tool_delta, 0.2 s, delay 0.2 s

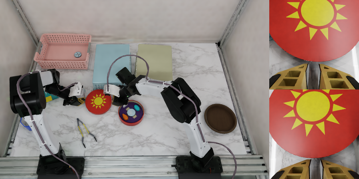R -94 944 489, -58 82 1, 3 1 100, 13. L -256 950 492, 70 72 -1, -1 -1 -100, 12. Camera 969, 1 86 51, 100 -1 0

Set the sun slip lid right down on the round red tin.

R527490480503506498499 L541522483493510494499
